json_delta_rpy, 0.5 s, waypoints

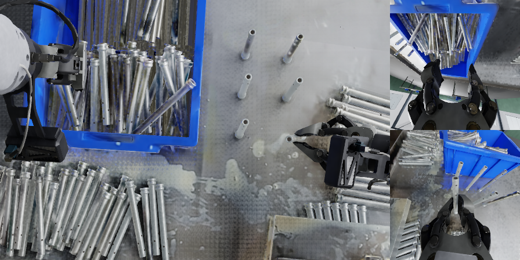R 388 -156 94, 15 91 -39, 97 -6 23, 10. L 435 200 225, 22 -13 -97, -3 99 -14, 60. Camera 248 -5 968, 16 1 -99, 9 -100 0

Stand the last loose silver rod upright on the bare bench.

{"right": {"position": {"x": 8.1, "y": 1.5, "z": -9.2}, "rotation": {"roll": 10.9, "pitch": 5.7, "yaw": -8.4}, "grip": 0.00}, "left": {"position": {"x": -0.2, "y": -0.1, "z": 0.1}, "rotation": {"roll": 0.0, "pitch": 0.0, "yaw": -0.1}}}
